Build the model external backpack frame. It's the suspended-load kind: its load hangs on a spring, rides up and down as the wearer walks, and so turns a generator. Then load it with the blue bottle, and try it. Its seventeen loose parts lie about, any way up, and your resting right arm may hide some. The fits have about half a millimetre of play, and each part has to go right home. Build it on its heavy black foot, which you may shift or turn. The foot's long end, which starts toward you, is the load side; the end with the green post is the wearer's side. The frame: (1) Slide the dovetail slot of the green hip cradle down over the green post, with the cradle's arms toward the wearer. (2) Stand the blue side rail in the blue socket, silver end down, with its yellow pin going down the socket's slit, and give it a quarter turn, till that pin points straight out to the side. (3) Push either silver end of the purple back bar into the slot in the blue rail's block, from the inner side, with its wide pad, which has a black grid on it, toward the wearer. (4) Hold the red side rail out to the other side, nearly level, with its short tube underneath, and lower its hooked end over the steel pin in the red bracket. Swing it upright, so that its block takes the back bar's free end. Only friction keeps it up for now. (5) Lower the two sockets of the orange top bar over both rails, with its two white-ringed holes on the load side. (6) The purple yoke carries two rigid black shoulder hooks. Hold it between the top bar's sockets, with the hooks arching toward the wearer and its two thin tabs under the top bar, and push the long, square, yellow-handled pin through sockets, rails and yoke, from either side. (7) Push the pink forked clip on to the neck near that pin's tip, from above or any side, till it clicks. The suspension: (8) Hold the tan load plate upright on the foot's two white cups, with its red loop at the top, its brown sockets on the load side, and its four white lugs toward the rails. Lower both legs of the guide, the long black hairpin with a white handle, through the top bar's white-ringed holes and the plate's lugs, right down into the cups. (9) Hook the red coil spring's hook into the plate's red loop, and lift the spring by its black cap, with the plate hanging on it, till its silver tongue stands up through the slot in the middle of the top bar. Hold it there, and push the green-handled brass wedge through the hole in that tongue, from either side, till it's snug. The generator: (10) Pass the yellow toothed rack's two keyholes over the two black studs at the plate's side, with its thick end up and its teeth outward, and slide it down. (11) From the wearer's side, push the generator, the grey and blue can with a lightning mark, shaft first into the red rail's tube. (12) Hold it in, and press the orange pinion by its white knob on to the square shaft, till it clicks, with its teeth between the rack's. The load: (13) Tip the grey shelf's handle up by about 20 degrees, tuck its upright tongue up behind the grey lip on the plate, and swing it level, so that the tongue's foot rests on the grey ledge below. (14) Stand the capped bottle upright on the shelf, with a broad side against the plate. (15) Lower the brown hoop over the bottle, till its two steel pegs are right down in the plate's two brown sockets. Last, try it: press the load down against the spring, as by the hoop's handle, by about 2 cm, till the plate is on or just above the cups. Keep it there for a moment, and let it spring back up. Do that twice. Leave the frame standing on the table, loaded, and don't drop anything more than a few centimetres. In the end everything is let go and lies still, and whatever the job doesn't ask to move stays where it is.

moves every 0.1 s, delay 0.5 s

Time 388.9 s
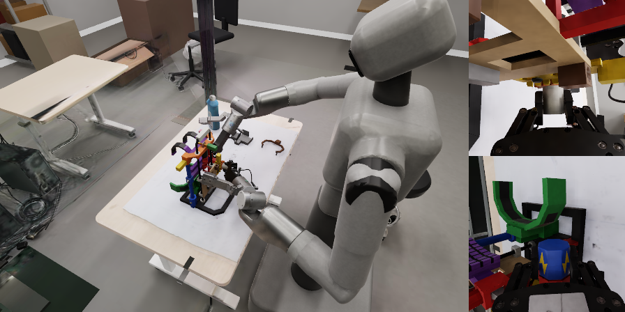C544 R472689436446568451530570564032e584630482 L492688429464533588523412542022e567665311

R502500498 L495499500
R501500497 L495499500
R501500497 L495500500
R502500498 L495500500
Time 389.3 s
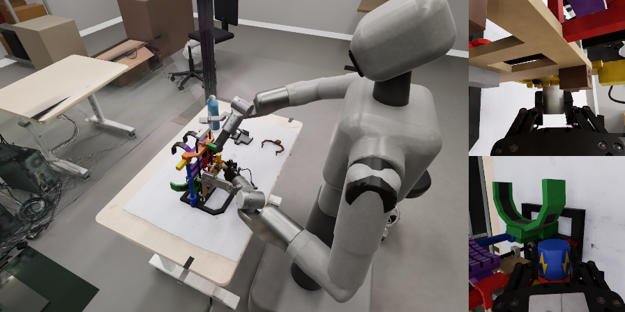C544 R472689436446568451530570565032e585631482 L492688430465533588523412542022e567665311

R502500498 L495499500
R502500497 L495499500
R501500497 L495500500
R501500497 L495500500
R502500498 L495499500
R502500498 L495500500
R501500498 L496500500
L498500500
R501500499 L499500500
R501500500 L500500500
L499500500500499500514
L499500500500500500509
L499500500500500500506
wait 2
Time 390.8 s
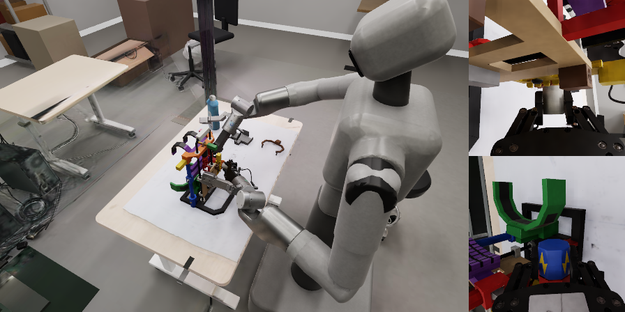C544 R472689436446568451530570564032e585631482 L492688429465533588523412542022e567665311

hold
hold
hold
R500500500500500500514
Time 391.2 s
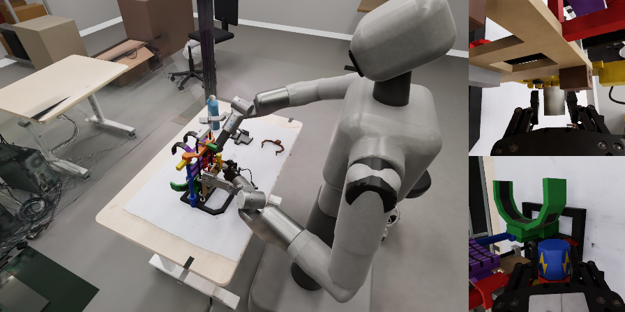C544 R472689436446568451530570564032e585631482 L491688429464533587523412542031e567665311

R500500500500500500508
R498498502500500501505
R495494503
R494494503
R494494504
R494494504
R494494504
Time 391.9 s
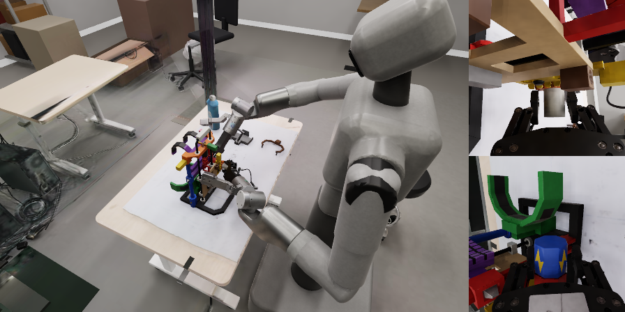C544 R474690435448569450530570565040e585632482 L491688429464533587523412542031e567665311

R494494504
R494494504
R495495502
R497497501
R499498500
R499498500
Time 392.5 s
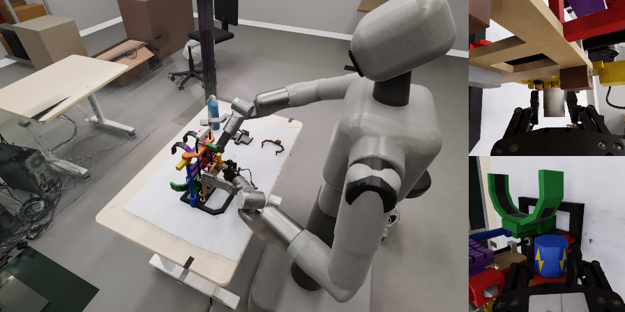C544 R474690435448569450529570565040e585632482 L491688429464533587523412542031e567665311

R499498500
R499498500
R499498500
R499498500
